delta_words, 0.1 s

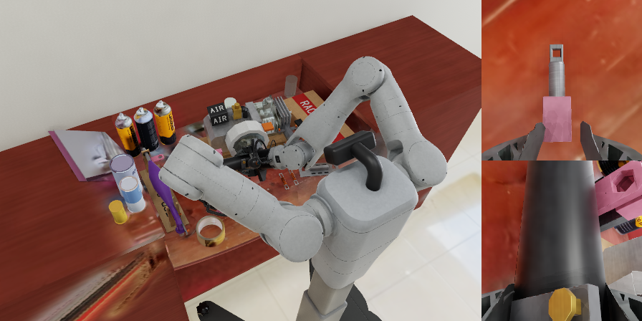R -17 1086 914, -77 54 33, -20 -70 68, 48. L -78 1143 761, 6 96 26, 98 0 -21, 29. Camera 1178, 0 76 65, 100 0 0

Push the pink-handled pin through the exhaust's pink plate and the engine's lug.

R close 43 L right 1 down 13 away 4 tipaway 0 open 1
